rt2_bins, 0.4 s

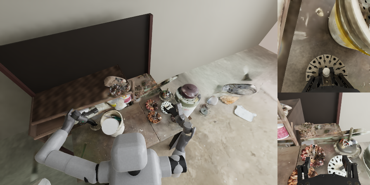R 471 -321 261, 93 28 -25, 29 -96 1, 72. L 440 362 108, 12 -37 -92, -79 -60 14, 15. Camera -96 -37 1216, 62 -3 -79, -8 -100 -3

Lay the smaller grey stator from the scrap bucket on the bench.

0 128 128 128 128 128 128 0 128 129 102 127 127 128 255
